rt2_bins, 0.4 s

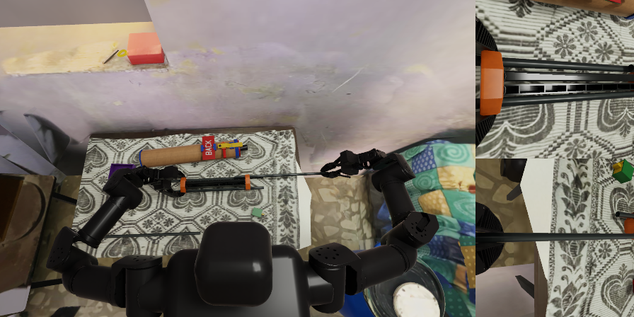R 401 -412 53, 0 62 -78, 100 0 0, 12. L 374 228 29, 0 -54 -84, -100 1 0, 68. Camera 72 -13 1153, 35 -1 -94, -4 -100 -1

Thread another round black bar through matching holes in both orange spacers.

0 128 165 128 128 128 128 255 129 141 128 128 128 128 115
